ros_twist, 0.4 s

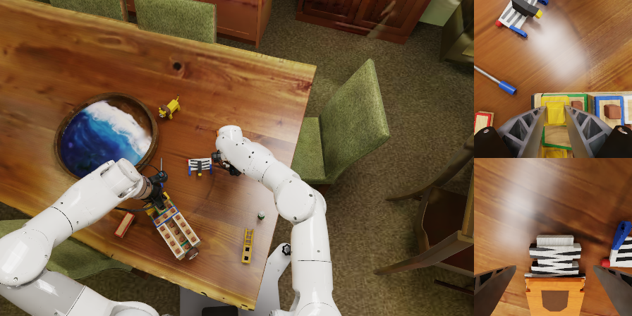R 599 -29 62, 25 2 -97, -8 100 0, 81. L 428 221 141, 15 -22 -96, -82 -58 1, 19. Camera 55 -39 1285, 41 -1 -91, -4 -100 -1

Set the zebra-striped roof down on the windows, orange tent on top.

right_twist: {linear: {x: 0.000, y: 0.000, z: 0.000}, angular: {x: 0.00, y: 0.00, z: 0.00}}
right_gripper: {position: 0.081}
left_twist: {linear: {x: 0.001, y: 0.006, z: -0.010}, angular: {x: 0.03, y: 0.02, z: 0.00}}
left_gripper: {position: 0.005}
